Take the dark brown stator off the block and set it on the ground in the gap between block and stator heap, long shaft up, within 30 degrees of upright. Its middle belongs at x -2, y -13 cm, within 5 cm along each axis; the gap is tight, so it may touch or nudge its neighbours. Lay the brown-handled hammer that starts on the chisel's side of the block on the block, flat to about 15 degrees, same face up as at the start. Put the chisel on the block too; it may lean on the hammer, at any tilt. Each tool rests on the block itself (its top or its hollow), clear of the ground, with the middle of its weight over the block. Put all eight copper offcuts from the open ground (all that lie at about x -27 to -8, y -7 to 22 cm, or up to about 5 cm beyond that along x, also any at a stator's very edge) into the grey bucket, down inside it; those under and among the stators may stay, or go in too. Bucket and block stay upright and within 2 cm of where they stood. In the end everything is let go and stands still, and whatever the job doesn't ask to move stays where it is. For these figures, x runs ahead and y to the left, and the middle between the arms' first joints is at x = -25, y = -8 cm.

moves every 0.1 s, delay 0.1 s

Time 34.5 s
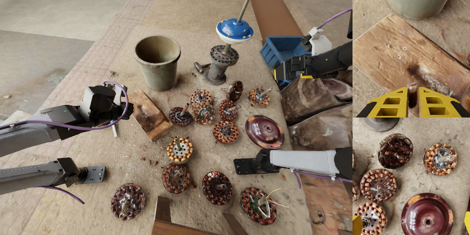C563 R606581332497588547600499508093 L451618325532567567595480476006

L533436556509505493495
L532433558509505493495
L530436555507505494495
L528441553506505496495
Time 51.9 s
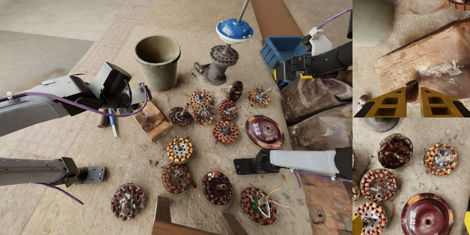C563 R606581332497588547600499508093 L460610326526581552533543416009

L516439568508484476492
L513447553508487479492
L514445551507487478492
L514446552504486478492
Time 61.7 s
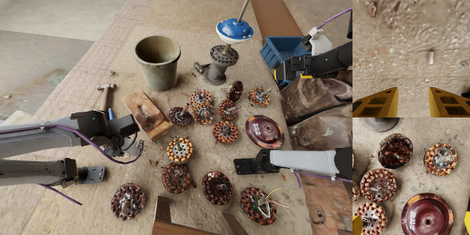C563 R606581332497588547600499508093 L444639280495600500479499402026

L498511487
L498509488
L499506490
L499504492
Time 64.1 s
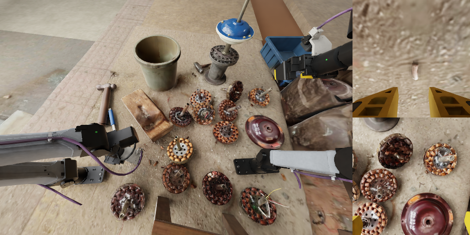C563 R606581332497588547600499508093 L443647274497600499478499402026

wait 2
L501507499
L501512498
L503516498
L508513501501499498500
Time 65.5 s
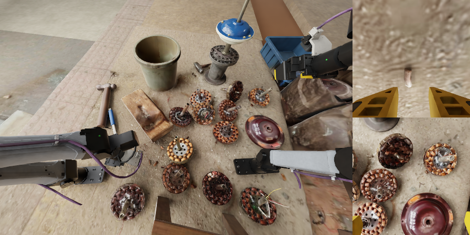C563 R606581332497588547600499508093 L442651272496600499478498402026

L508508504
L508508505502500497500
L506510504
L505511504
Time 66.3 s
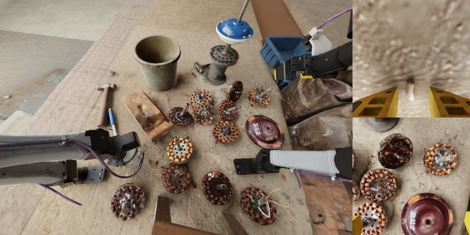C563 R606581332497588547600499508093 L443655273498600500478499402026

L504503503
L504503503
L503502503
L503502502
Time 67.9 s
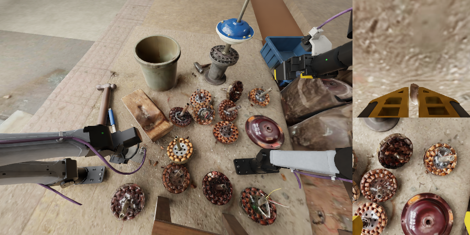C563 R606581332497588547600499508093 L448649277503600502482503402005

L512443560515482493496
L510444559515482493496
L510445560514482492496
L510447560514482492496
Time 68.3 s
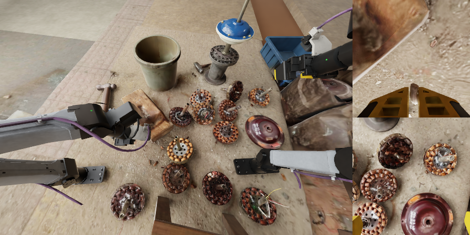C563 R606581332497588547600499508093 L456632295513598517501518402005

L511449561513482492496
L512450561513482491496
L513449562512481489496
L513448563513481487496
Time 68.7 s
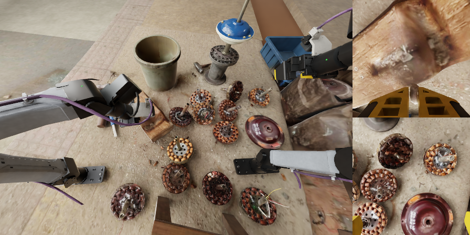C563 R606581332497588547600499508093 L462617313520593531519528406005

L514447564513481486496
L514447565513481484496
L516445567513481483496
L517444569513480481496
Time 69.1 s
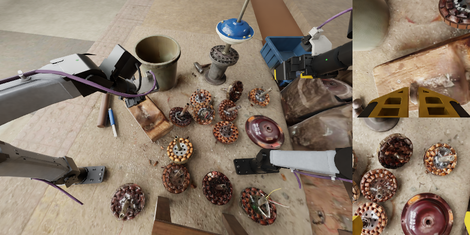C563 R606581332497588547600499508093 L468604330526586543538532413005

L518443571513480479496
L517444570513480477496
L515445570513480476496
L513450563511482476496
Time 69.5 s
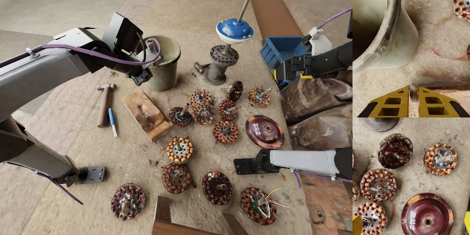C563 R606581332497588547600499508093 L474591349532577555558530424005

L512454557510484477496
L509460552508485478496
L508463552508486478496
L504476552506487479496
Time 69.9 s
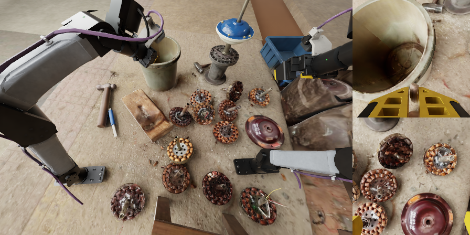C563 R606581332497588547600499508093 L478583365535568564573522436005

L500488553504488480496
L497495548503489483496
L494503543502492486496
L493505536502494488496
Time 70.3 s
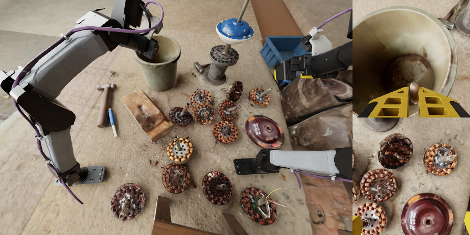C563 R606581332497588547600499508093 L478586378536565567583511445005

L493503531503495490496
L494503528504496491496
L497500523504497493496
L497503521504498494496
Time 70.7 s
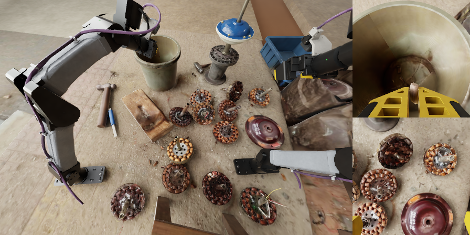C563 R606581332497588547600499508093 L476590384536565567586505449005

L497503520504498494496
L496502520504498495496
L495501520504497495496
L496499520504498495496
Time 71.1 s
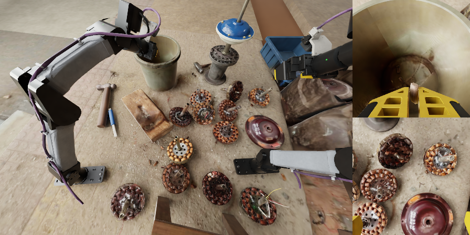C563 R606581332497588547600499508093 L476594386537565567586503449005

L496499519504498495496
L496500518503498496496
L495498518504498496496
L496496516504498496496
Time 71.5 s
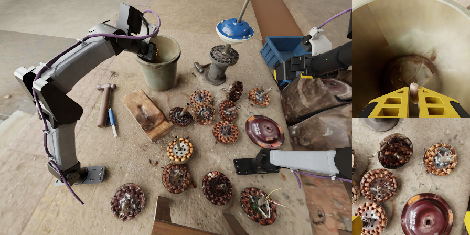C563 R606581332497588547600499508093 L475597388537566566587501450005

L497492515505498496496
L497490514505498496496
L497490514505498496496
L497490514505498496522
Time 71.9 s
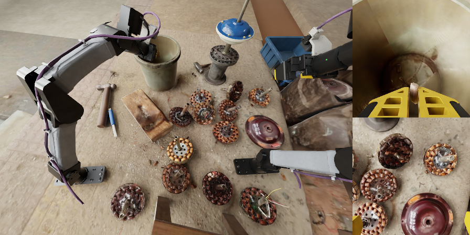C563 R606581332497588547600499508093 L475598388537566565587501450005

L497490514506498496522
L497490514506499496517
L497491512505499497500
L499494508503499498500
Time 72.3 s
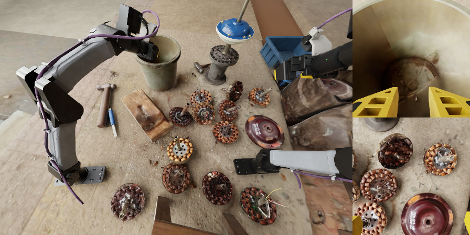C563 R606581332497588547600499508093 L474596390537563568587500451026

L501498504
L503497501
L502494500
L502492500
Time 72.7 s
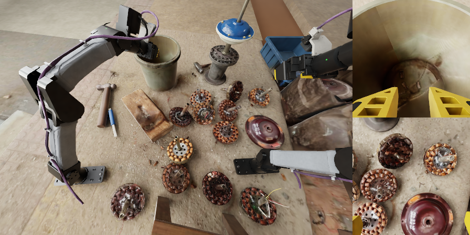C563 R606581332497588547600499508093 L474597392537563568588500452026

L501494499
L501497499
L501500498
hold
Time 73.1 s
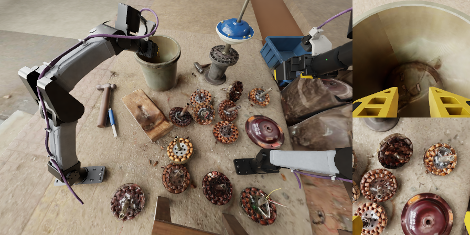C563 R606581332497588547600499508093 L474595392538561569588500452026

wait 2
L499489486496498498500
L499479473492495496500
L498466456487492494500
L499452441484490493500
L498458434483491496500
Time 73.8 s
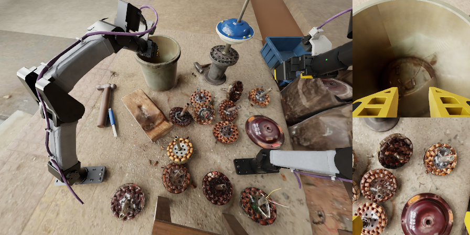C563 R606581332497588547600499508093 L475593388537565566590493456026

L493471431482492499500
L487490434481493503500
L484505439480493506500
L484512441480494508500
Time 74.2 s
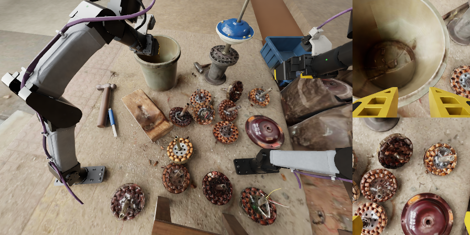C563 R606581332497588547600499508093 L477584372538572558591482463026

L485516440480495509500
L485517440480495509500
L485515440481496509500
L484513441482496509500
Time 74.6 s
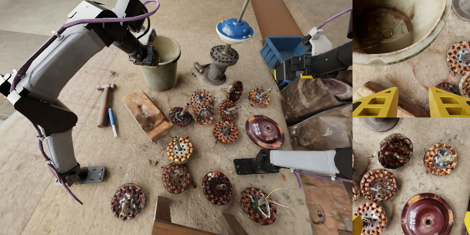C563 R606581332497588547600499508093 L477591358533584544593480469026

L484513440482496509500
L484514440482497509500
L484514440482497509500
L484514440482498509500
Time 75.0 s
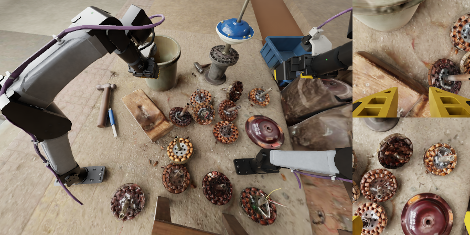C563 R606581332497588547600499508093 L476596344526592531595482475026

L485514439482498509500
L485514439481498509500
L485514438481498508500
L484514438481497508500
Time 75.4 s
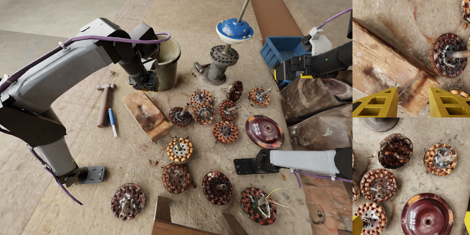C563 R606581332497588547600499508093 L476603331519597517597484479026

L483514439481497508500
L484513439482496508500
L484513439482496509500
L483513439482496509500
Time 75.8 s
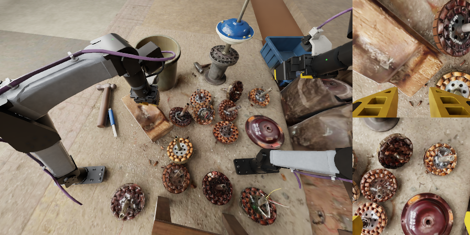C563 R606581332497588547600499508093 L476610318514599503598486484026

L482513440483495509500
L481514440483494509500
L482513442484493508500
L484513445486492507500
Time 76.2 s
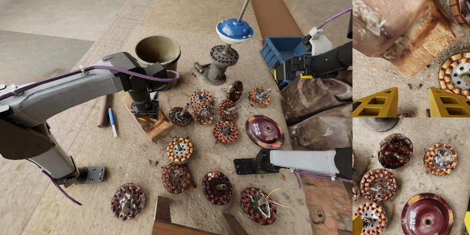C563 R606581332497588547600499508093 L475617303507599489599491490026

L486514447488490507500
L488514449490489506500
L488516451493486506500
L488518453495483505500
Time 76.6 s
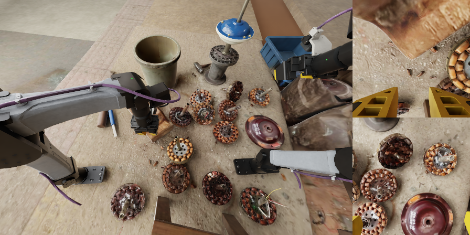C563 R606581332497588547600499508093 L473625290503598479600497499026

L488519456497481505500
L489521459500478504500
L491521463503476503500
L491514473503481502500
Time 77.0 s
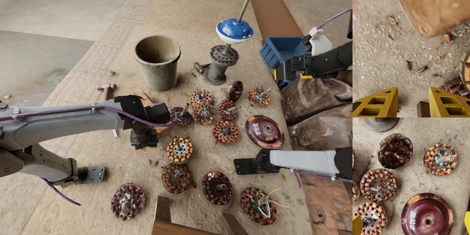C563 R606581332497588547600499508093 L472634277503598478599501516026

L492513481503484502500
L492513488503487502500
L488516487502489503500
L486514487502491504500
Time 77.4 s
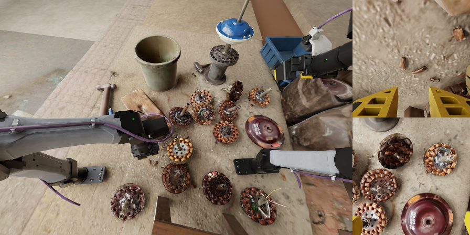C563 R606581332497588547600499508093 L473639271507598481595499530026

L486511489503493503500
L486507491503494503500
L486506492503496504500
L485505493503496504500
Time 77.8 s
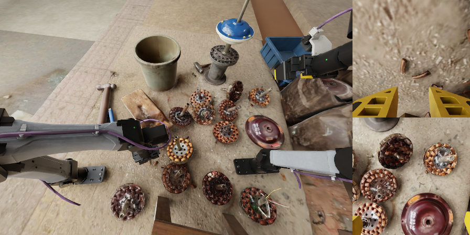C563 R606581332497588547600499508093 L474644268509598482593498538026

L484503494503498505500
L482504495502499506500
L482505496502500505500
L481506496502500506500
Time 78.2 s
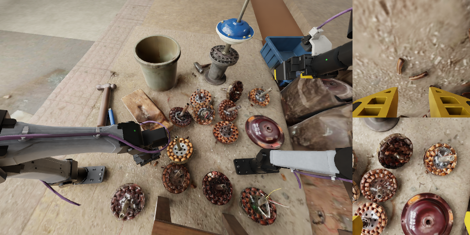C563 R606581332497588547600499508093 L475646267511598483591497540026

L480505496502500506500
L480502496501501507500
L480502495501501507500
L480502495501501507500
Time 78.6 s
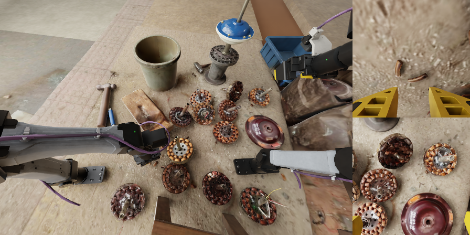C563 R606581332497588547600499508093 L475646267512598484591496541026

L480502495501501507500
L480502495500501506500
L483501496500500506500
L488498498500500504500
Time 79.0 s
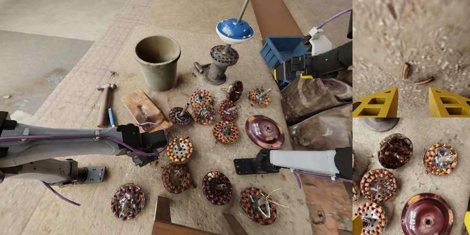C563 R606581332497588547600499508093 L472648267509598484591498540026

L495496500
L498497500
hold
hold
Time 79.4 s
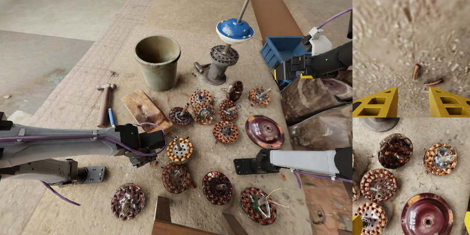C563 R606581332497588547600499508093 L470647266506599485591501540026

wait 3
L502507500500501500500
L502512499
L503516499500502500500
L503516500
L504516500
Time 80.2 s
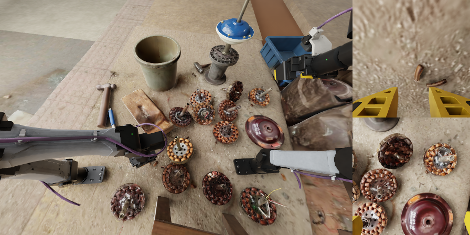C563 R606581332497588547600499508093 L469647266506599485592501540026

L504517500
L503517500
L503516501
L503514501
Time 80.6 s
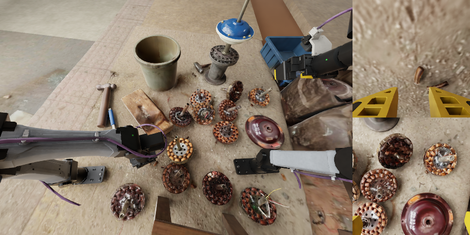C563 R606581332497588547600499508093 L470649265506599485592501540026

L503513501
L503513501
L504514501
L504514501500501499500
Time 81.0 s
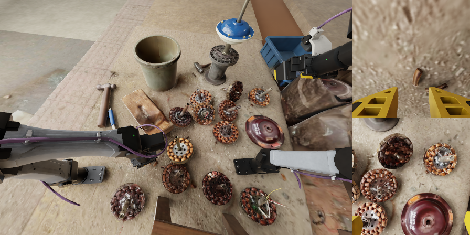C563 R606581332497588547600499508093 L470650266506599485592501540026

L505511500
L505510500
L505511500
L503509500
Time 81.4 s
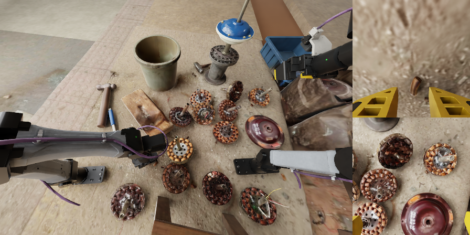C563 R606581332497588547600499508093 L471653266506599485592500540026

L502506500
L502504500
L502503500
L501503500
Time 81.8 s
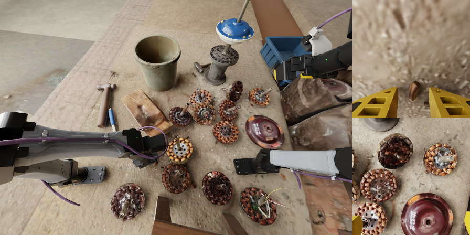C563 R606581332497588547600499508093 L471654266507599485592500539026

L500503500
L500502500
L500502500
L500502500500501500474
L500502500500501500474
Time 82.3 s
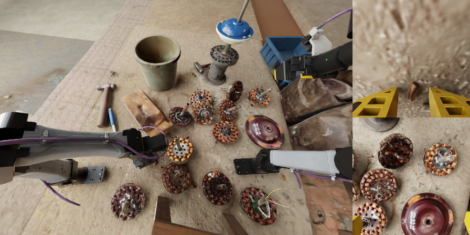C563 R606581332497588547600499508093 L471655266507599485592499539018

L499502500500501500491
L500502500
L500502500
L500502500
L497487505503501499496
L494472510505502498496
L486453524512504495496
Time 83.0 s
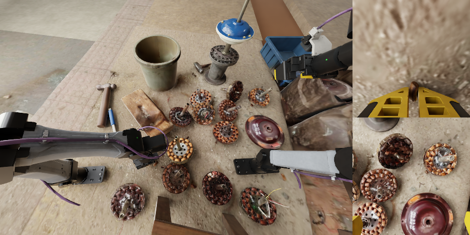C563 R606581332497588547600499508093 L471654266507599485592499539005

L479436536518505492496
L474428545523506491496
L468430549525506493496
L465435548526507496496
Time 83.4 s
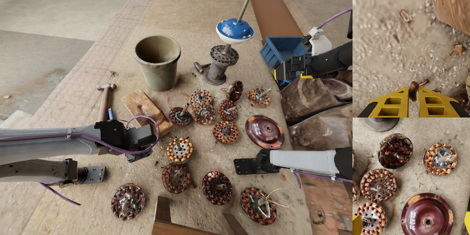C563 R606581332497588547600499508093 L468638275517598501593483534005

L465435549527508496496
L469431551528508496496
L472428553529509495496
L476428555530509495496
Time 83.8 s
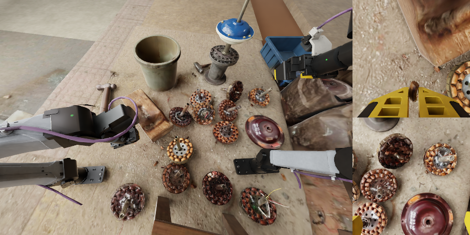C563 R606581332497588547600499508093 L459622289524594523593471523005

L477430556530509496497
L483431558530510497497
L489430561531510496497
L497443546525509495497
